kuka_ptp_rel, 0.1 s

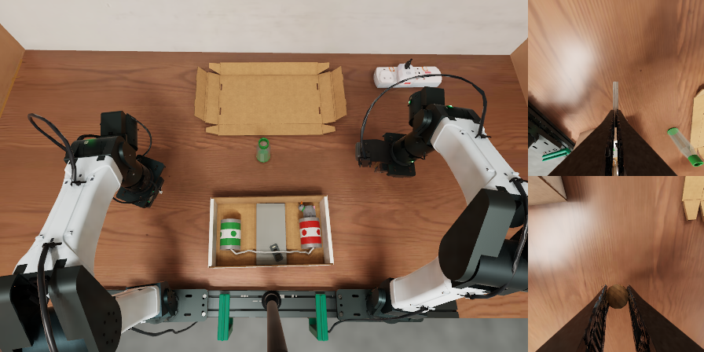R joints -8 104 74 -59 -9 -98, 333 -275 91, 5 15 -99, 100 -2 4, 26. L joints 7 86 60 -61 3 -61, 260 280 112, 6 -2 -100, 93 -35 6, 6. Camera 65 30 790, 32 -1 -95, 0 -100 1

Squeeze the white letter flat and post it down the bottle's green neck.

R: PTP_REL {A1 0.10, A2 -0.08, A3 0.03, A4 0.14, A5 -1.73, A6 0.96}
R: GRIP(15.1)
L: PTP_REL {A1 -1.11, A2 1.77, A3 2.34, A4 -1.40, A5 1.90, A6 -1.64}
L: GRIP(0.0)
